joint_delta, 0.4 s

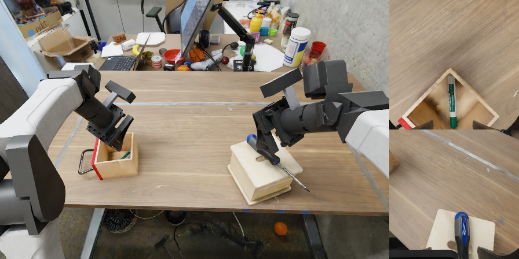R joints 7 89 83 -43 -19 -23, 386 -164 200, 58 40 -71, 59 -81 3, 69. L joints 6 121 111 -64 15 40, 442 280 113, 30 -22 -93, -59 -80 0, 58. Camera 15 16 631, 69 2 -73, 2 -100 -1

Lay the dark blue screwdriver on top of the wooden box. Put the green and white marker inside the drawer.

R494485509459492492501 L498455495460501502513
